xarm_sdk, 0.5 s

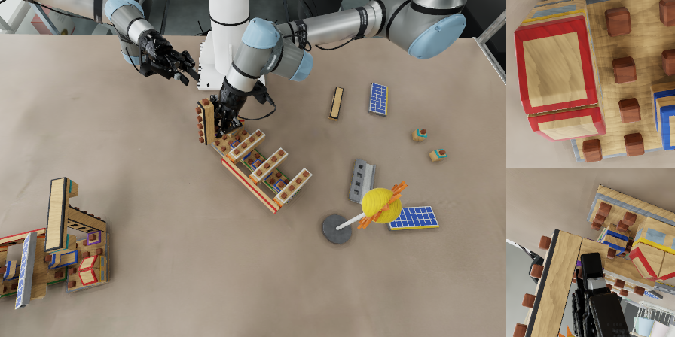R 250 -118 178, 67 71 -22, -73 60 -32, 43. L 378 -49 90, 24 -40 -89, 86 51 0, 31. Camera 800 5 697, -43 7 -90, 6 100 5
right.set_servo_cartesian([249.8, -118.2, 178.1, -124.6, 67.5, -76.0])
right.set_gripper_position(419)
left.set_servo_cartesian([377.6, -49.4, 90.3, 179.9, 27.7, 120.5])
left.set_gripper_position(306)

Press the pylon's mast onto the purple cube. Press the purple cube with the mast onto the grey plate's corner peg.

right.set_servo_cartesian([248.4, -118.6, 176.0, -124.7, 67.4, -76.3])
right.set_gripper_position(414)
left.set_servo_cartesian([377.0, -52.9, 59.2, 179.9, 22.2, 130.7])
left.set_gripper_position(0)
